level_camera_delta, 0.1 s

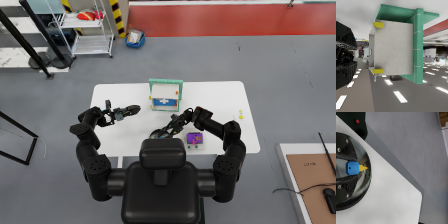R -60 1206 472, -75 50 -43, -50 0 87, 25. L -201 1115 650, 94 0 33, 0 -100 1, 23. Camera 1256, -1 87 49, 100 1 0

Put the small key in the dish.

R501511500500500500475 L500500500500500500501
